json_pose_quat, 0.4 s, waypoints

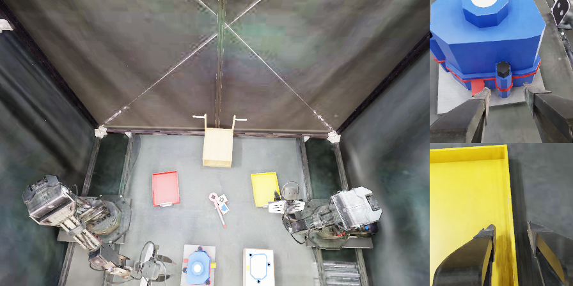R 134 -284 22, 82 9 -57, 10 -100 -1, 25. L -186 156 103, -8 -84 -54, -100 10 -1, 28. Camera -167 16 1135, 44 0 -90, 2 -100 1
{"right": {"position": [0.134, -0.284, 0.022], "rotation": [0.027, -0.885, -0.041, -0.463], "gripper": 0.025}, "left": {"position": [-0.186, 0.156, 0.103], "rotation": [0.352, 0.586, -0.652, 0.327], "gripper": 0.028}}

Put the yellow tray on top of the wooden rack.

{"right": {"position": [0.133, -0.285, 0.021], "rotation": [0.028, -0.885, -0.042, -0.463], "gripper": 0.000}, "left": {"position": [-0.185, 0.156, 0.103], "rotation": [0.352, 0.586, -0.652, 0.328], "gripper": 0.026}}
